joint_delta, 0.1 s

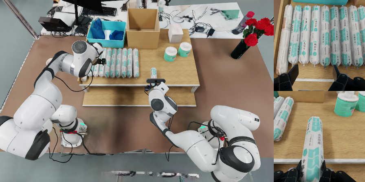R joints -15 -66 91 -142 38 146 50, 278 -82 226, 72 -4 -69, -1 -100 4, 39. L joints -1 -47 -33 -152 -15 130 -22, 369 319 357, 40 1 -91, 2 -100 -1, 71. Camera -279 26 1223, 45 2 -89, 2 -100 -1

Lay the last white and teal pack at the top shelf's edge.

R428525525535512543470461 L500500500500500500500499
